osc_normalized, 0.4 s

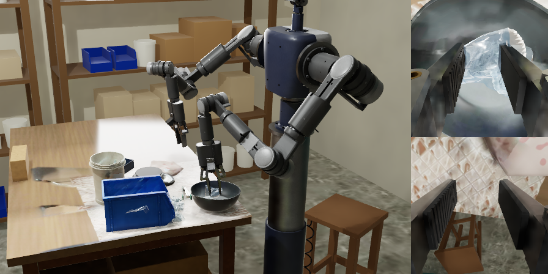R 403 -229 154, -15 -1 -99, 18 -98 -2, 38. L 383 129 85, -12 5 -99, 94 -32 -13, 29. Camera 973 1687 908, -31 -89 -34, -94 33 0

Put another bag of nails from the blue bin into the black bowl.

[0.000, 0.000, 0.000, 0.000, 0.000, 0.000, -0.06, -0.006, -0.045, -0.136, 0.003, -0.003, -0.003, 0.32]
